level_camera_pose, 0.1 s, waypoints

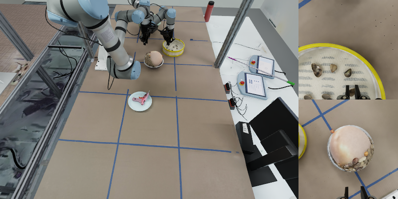R -32 784 1151, 0 100 0, -56 0 -83, 27. L 192 934 1353, 0 100 0, -78 1 63, 14. Camera 995, 0 82 58, 100 0 0
R492696538500600500444500417027 L548733588500600500422501563014

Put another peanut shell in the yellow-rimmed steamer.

R492696538500600500444500417028 L548736588500600500421500561000
